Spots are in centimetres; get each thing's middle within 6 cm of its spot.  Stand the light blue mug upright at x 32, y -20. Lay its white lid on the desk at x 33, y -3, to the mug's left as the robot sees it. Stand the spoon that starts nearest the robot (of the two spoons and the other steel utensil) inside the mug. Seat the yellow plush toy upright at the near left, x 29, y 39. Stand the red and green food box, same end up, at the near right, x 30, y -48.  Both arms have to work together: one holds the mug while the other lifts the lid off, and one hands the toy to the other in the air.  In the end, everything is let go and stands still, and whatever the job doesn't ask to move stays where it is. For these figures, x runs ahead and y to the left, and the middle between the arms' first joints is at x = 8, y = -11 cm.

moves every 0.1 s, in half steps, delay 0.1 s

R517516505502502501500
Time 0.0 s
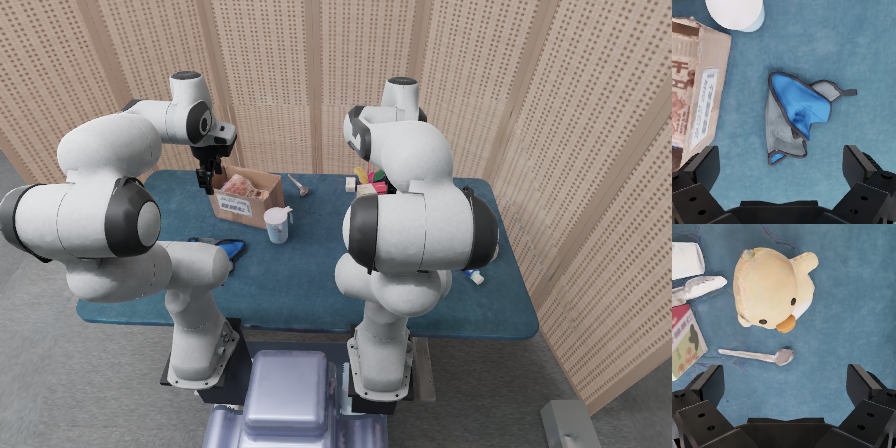C546 R536695464500600497493497400085e528609349 L410694474498600501492501400085e403610355

R536532513
R559568518503506499500
R566588523503508499500
R549592518503506499500
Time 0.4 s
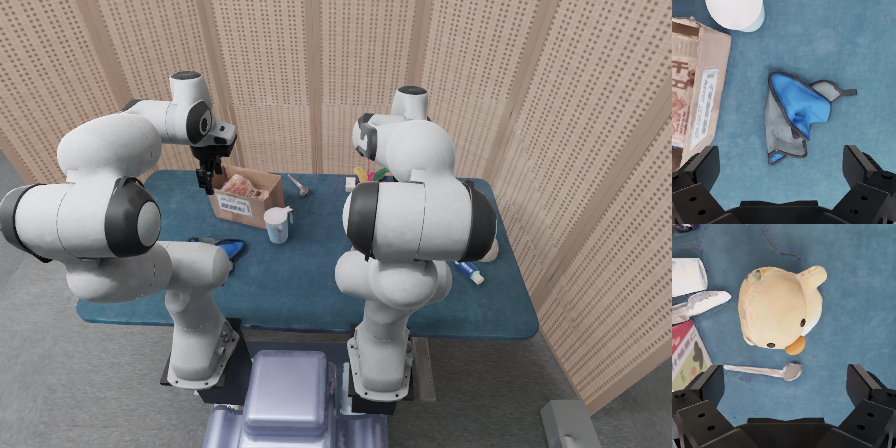C546 R544704467500600499489499401085e528607354 L410694474498600501492501400085e403610355

R528580512502504501500
R510550506
R509532504
R506512500
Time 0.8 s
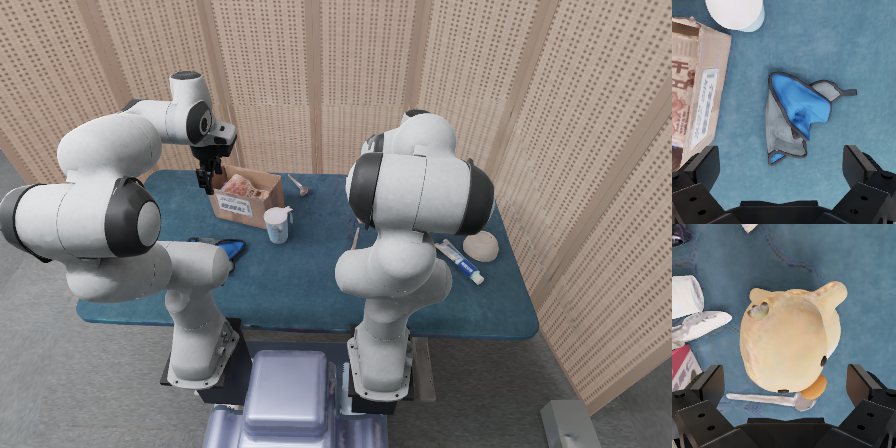C546 R550718469500600500486500401085e529604363 L410694474498600501492501400085e403610355

R504504502
hold
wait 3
R501522498501502498500
R501542498
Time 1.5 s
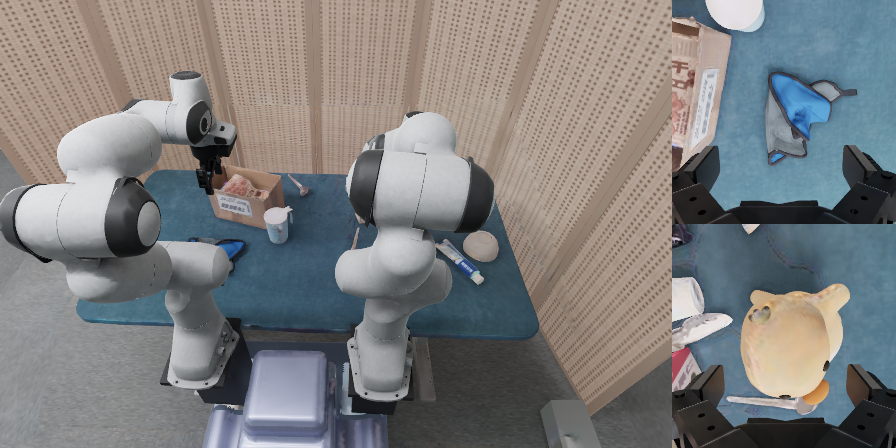C546 R550719469500600500486500401085e529603365 L410694474498600501492501400085e403610355

R501564498
R502568501
R503558503
R502550501
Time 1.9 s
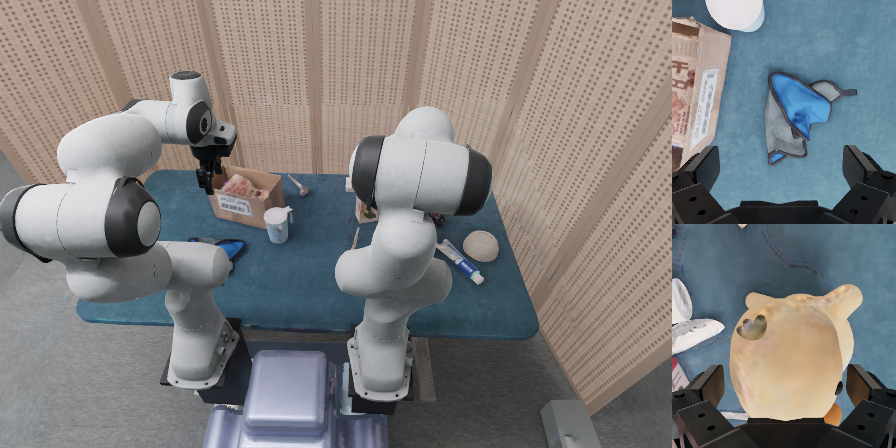C546 R550730469500600500486500401085e530602372 L410694474498600501492501400085e403610355

R502530501
R500518500
R500508500500502500460 L506502502498500495500
R500504500500502500460 L512502503498498490500
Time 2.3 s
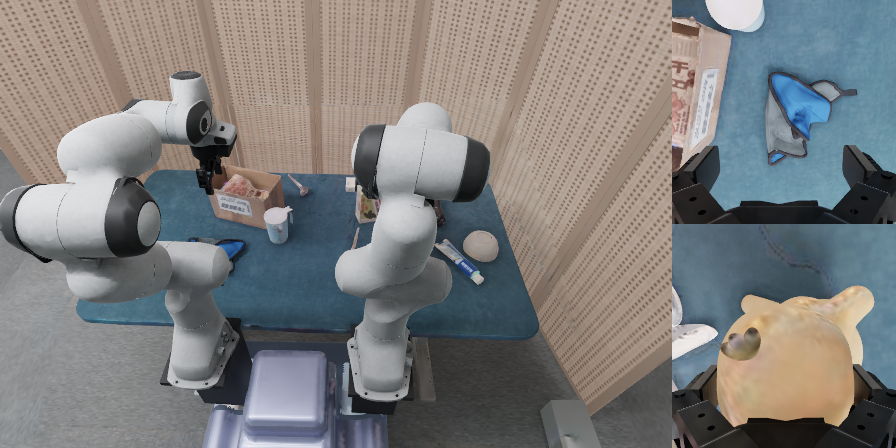C546 R550737469500600500485500401084e531601379 L410694474499600501493500400085e403609356

R500502500500500500460 L525504508496498479500
R500502500500500500460 L535506510493496469500
R499502502500500500460 L540508513491496464500
R499502502500500500460 L540508513493496465500
